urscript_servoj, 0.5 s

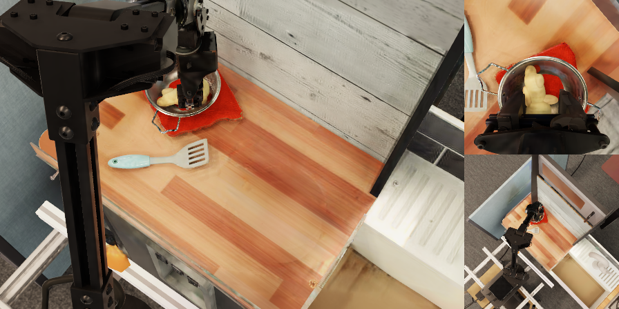R joints 27 29 16 3 45 74, 302 155 28, 0 0 -100, 75 66 0, 41. Camera 0 -132 660, 36 26 -89, 59 -81 0
servoj([0.4686, 0.5118, 0.2780, 0.0498, 0.7847, 1.2900])
rq_move(48)

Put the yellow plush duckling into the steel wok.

servoj([0.4764, 0.4118, 0.3041, 0.0455, 0.8553, 1.2921])
rq_move(39)
